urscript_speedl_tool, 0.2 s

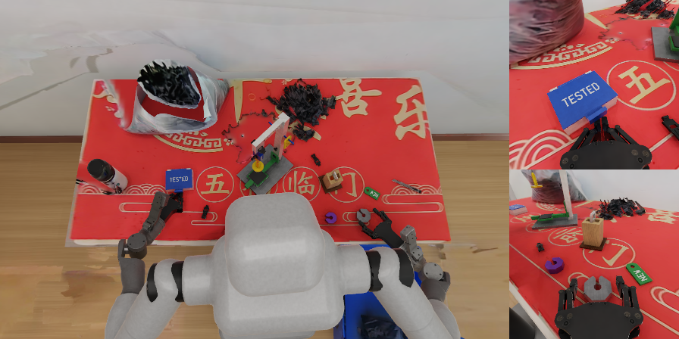R 407 1157 204, -61 21 76, 78 -1 63, 65. L -282 1181 297, 39 45 80, 91 -2 -42, 3. Camera 1200, 0 95 32, 100 0 0

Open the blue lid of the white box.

speedl(in_tool([0.000, 0.000, 0.000, 0.00, 0.00, 0.00]), a=5) # right
rq_move(26) # right
speedl(in_tool([0.099, -0.005, -0.033, 0.00, 0.00, 0.00]), a=5) # left
rq_move(245) # left
